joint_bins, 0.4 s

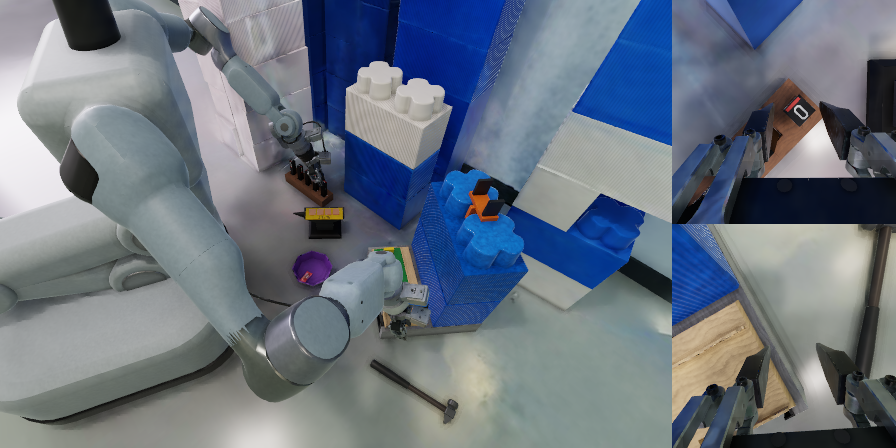R joints -15 35 -60 82 133 2 50, 464 -390 96, 27 -21 -94, -66 -75 -2, 43. L joints 13 -34 67 -92 -90 24 -24, 436 245 95, 34 -14 -93, -32 -95 2, 41. Camera 160 -642 1022, 21 58 -79, 94 -35 0

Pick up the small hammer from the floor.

117 120 143 114 134 115 121 113 121 127 138 128 124 124 128 100
